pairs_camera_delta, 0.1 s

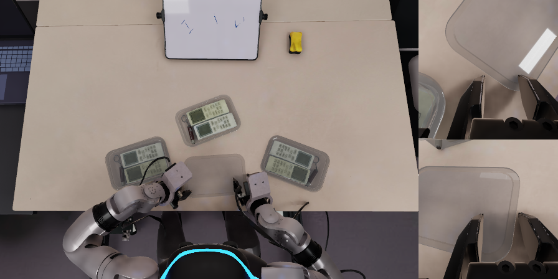R 92 111 825, -32 -54 78, 95 -24 22, 36. L -68 130 823, 48 -3 88, 61 73 -31, 37. Camera 846, -2 -21 -98

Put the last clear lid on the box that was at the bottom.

R: position x=-10 y=+9 z=+2 rotation rx=-2.0 ry=-2.4 rz=-1.7 grip=+1 | L: position x=+5 y=+5 z=+0 rotation rx=-0.9 ry=+0.8 rz=+0.5 grip=-1
